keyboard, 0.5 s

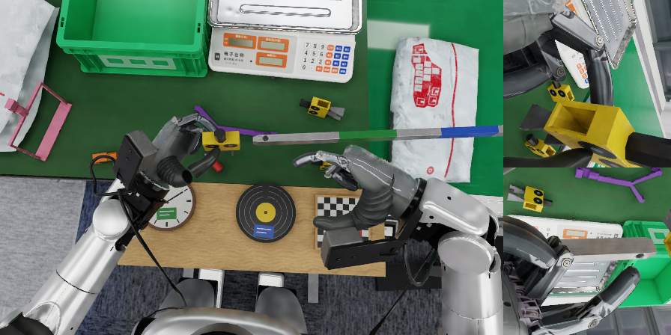R 83 568 85, -71 70 -9, -34 -23 91, 74, tips 78 109 126, 71 169 132, 26 100 80, 22 99 84, 8 124 87. L -55 614 171, 98 -17 4, 4 0 -100, 19, tips 39 -135 108, 22 -134 145, -11 -109 87, -17 -112 85, -26 -133 88. Camera 908, 0 98 20, 100 0 0

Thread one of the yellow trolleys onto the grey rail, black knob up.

R> x1 L> d12 w1 x19
